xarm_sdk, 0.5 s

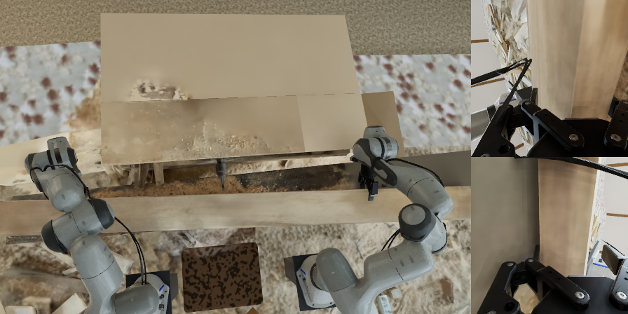R 311 -671 42, -84 5 -53, -53 3 85, 86. L 396 677 50, -84 -5 -54, 54 -3 -84, 85. Camera 222 -21 1489, 23 -3 -97, -11 -99 1
right.set_servo_cartesian([310.8, -671.3, 42.1, 122.3, 0.1, -93.2])
right.set_gripper_position(830)
left.set_servo_cartesian([396.2, 677.4, 50.3, -122.4, 3.0, 91.7])
left.set_gripper_position(823)

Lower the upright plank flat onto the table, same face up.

right.set_servo_cartesian([313.1, -671.3, 42.2, 122.7, 0.1, -93.2])
right.set_gripper_position(824)
left.set_servo_cartesian([395.9, 677.6, 48.7, -122.5, 3.0, 91.6])
left.set_gripper_position(824)
